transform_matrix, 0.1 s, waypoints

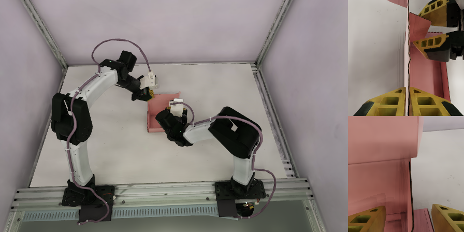R 359 -62 94, 92 -11 -37, -12 -99 -1, 43. L 381 48 167, 1 -65 -76, -100 -2 0, 1. Camera -179 -23 900, 53 -3 -85, -4 -100 1
right matrix: 0.369 -0.122 0.921 0.359 -0.059 -0.992 -0.108 -0.062 0.928 -0.015 -0.373 0.094; gripper: 0.043
left matrix: 0.013 -1.000 0.011 0.381 -0.758 -0.017 -0.651 0.048 0.652 0.000 -0.759 0.167; gripper: 0.001

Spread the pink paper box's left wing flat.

right matrix: 0.376 -0.099 0.922 0.359 -0.051 -0.995 -0.086 -0.064 0.925 -0.015 -0.379 0.095; gripper: 0.029
left matrix: 0.011 -1.000 0.010 0.381 -0.760 -0.015 -0.650 0.049 0.650 0.000 -0.760 0.167; gripper: 0.000
